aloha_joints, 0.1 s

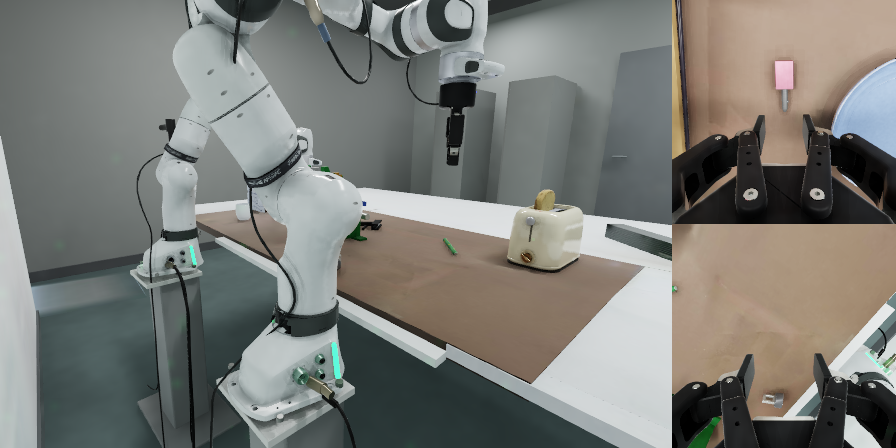R joints -10 -35 -2 -133 -1 96 47, 356 -472 299, -1 0 -100, -82 -57 1, 57. L joints -8 24 16 -100 -8 124 7, 642 537 75, 1 1 -100, 15 -99 -1, 39. Camera -346 -914 327, 62 75 -22, 77 -64 0
[-0.140, 0.414, 0.282, -1.750, -0.138, 2.156, 0.116, 0.45, -0.168, -0.615, -0.032, -2.318, -0.016, 1.682, 0.818, 0.65]

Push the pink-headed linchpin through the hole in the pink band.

[-0.134, 0.426, 0.278, -1.734, -0.140, 2.152, 0.119, 0.45, -0.167, -0.615, -0.032, -2.318, -0.016, 1.682, 0.818, 0.65]
